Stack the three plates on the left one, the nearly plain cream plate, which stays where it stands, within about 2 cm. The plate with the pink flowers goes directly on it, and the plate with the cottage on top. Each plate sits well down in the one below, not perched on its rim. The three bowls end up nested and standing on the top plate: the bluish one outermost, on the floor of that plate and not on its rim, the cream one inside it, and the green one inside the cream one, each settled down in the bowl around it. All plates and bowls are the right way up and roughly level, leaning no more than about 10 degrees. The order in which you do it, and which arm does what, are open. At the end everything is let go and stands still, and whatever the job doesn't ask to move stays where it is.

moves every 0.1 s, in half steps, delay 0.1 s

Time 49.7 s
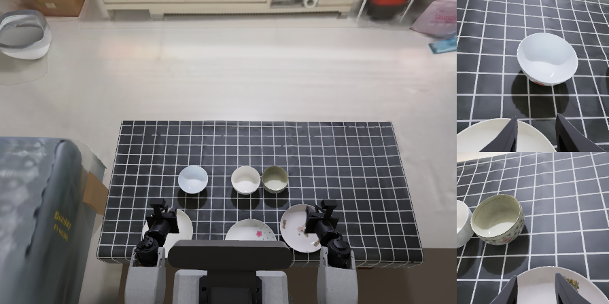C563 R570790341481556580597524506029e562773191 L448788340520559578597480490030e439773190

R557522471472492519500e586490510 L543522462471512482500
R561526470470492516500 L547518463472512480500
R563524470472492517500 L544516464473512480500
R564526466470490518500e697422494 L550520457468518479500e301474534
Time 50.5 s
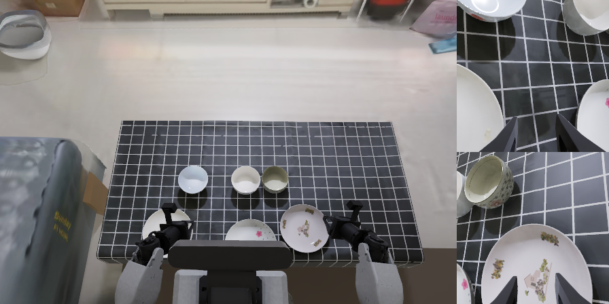C563 R583796334460567562588548505029e596763192 L462794328544571555589456486030e413769194

R602542441446486532500e740322546 L567544424445524470500e356462574
R599544447446486532500e721326558 L563544431450522475500e387472573
R593544454451488531500e700334568 L551540449459518481500e417480566
R584540460455490528500e679342572 L532530472474512488500e442486553
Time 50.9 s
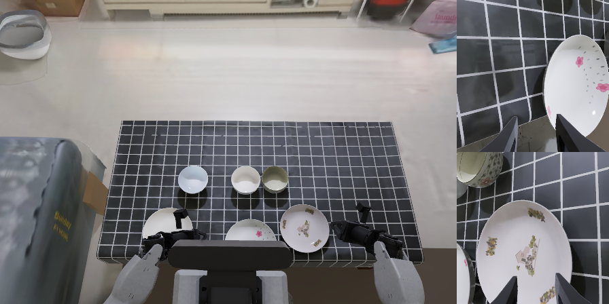C563 R590801328449571549582558501029e617750194 L476801315563574525577437491030e394765203

R568536469461492522500e654356573 L514520501493504496500
R557534479468494516500e634370573 L512516511498500498500
R546528487475496511500e614384571 L517514508e470490537
R537524491480496506500e595398565 L520510504499500496500e456484544
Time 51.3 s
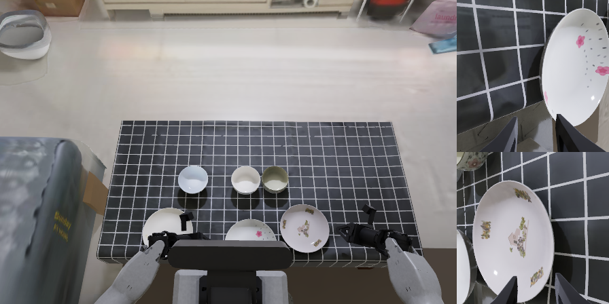C563 R595805326441571539576565496029e633737200 L479805314565573520576435493030e387763210

R527520495487496503500e576412559 L511506506498502498500e454480546
R521512496492496500500e559424549 L492506517
R512510500495498497500e545442540 L501506516
R504508503 L510508510e472486537
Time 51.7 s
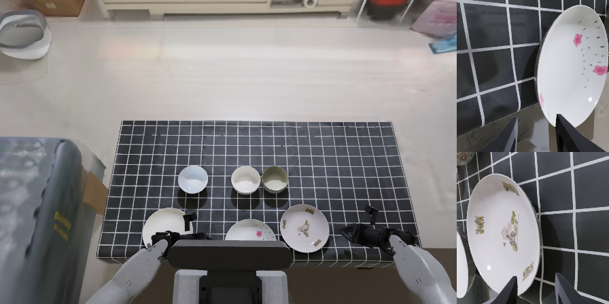C563 R597808325439571534574567493029e642726207 L479806314566573518575435492030e381760216

R500508502 L515510505e464482544
R500504502e518474522 L502504511
R504500503e518472520 L487498524505498505500
R508498500 L498498512
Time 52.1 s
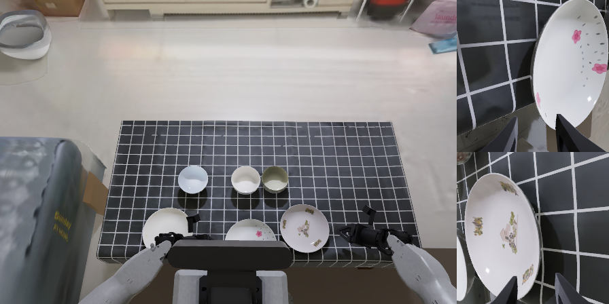C563 R595811324438571533573567492029e645722211 L481808314565573518575435492030e377758221

R511494504 L505500503
R506500499 L505498503
R504500499 L505498505
L503498505
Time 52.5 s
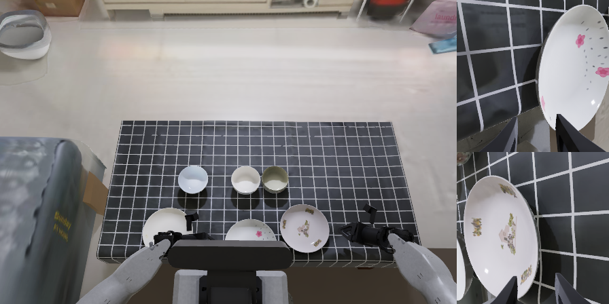C563 R597809326439572534574566493029e647720212 L481808314565574518576435492030e376758221

L504500503
hold
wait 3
L505508503
L513514505
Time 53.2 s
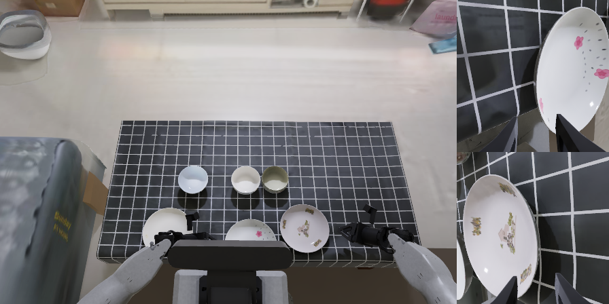C563 R597809326439572534574566493029e647720212 L481808315565573519576435492030e377759222

L529530510e504508531
L540540514e510514541
L535540519
L525532528
